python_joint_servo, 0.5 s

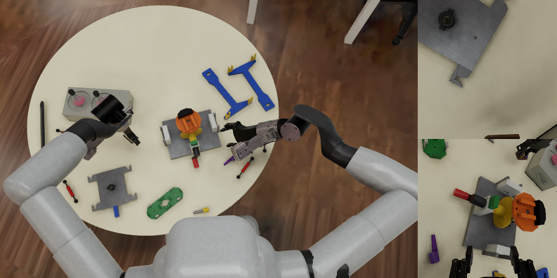R joints 82 63 -97 -107 21 -5 39, 416 -92 166, 20 70 -68, 79 30 54, 51. L joints -103 34 133 -73 100 -55 30, 490 257 72, 1 0 -100, 74 67 0, 19. Camera 63 -4 1176, 33 -2 -94, -11 -99 -2
right.servo_j([1.426, 1.102, -1.689, -1.860, 0.374, -0.087, 0.684])
right.gripper.move(0.051)
left.servo_j([-1.805, 0.592, 2.327, -1.266, 1.754, -0.962, 0.522])
left.gripper.move(0.019)

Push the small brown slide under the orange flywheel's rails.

left.servo_j([-1.817, 0.590, 2.321, -1.292, 1.569, -0.861, 0.352])
left.gripper.move(0.000)
